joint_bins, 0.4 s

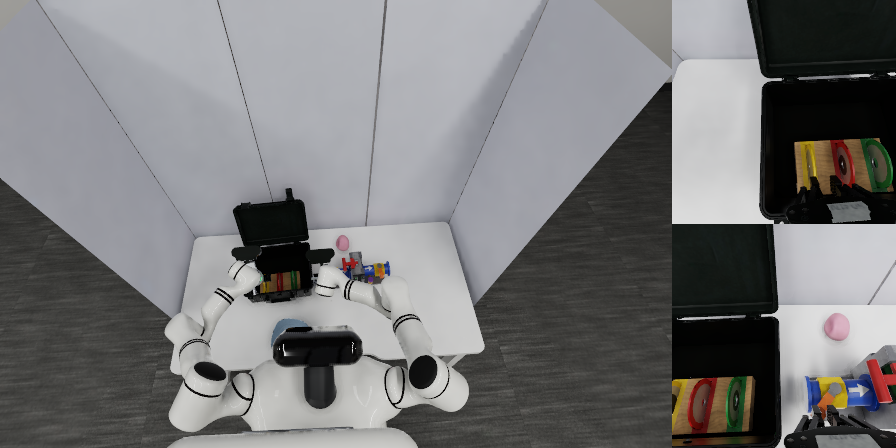R joints 72 117 -139 -52 34 62 72, 468 -4 147, 50 4 -86, 7 -100 0, 13. L joints -42 -98 111 74 147 74 -220, 455 242 149, 37 4 -93, 10 -100 0, 19. Camera -125 -44 1376, 56 -1 -83, -4 -100 -2

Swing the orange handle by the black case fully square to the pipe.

134 132 114 146 139 112 133 116 128 128 128 128 128 128 128 82
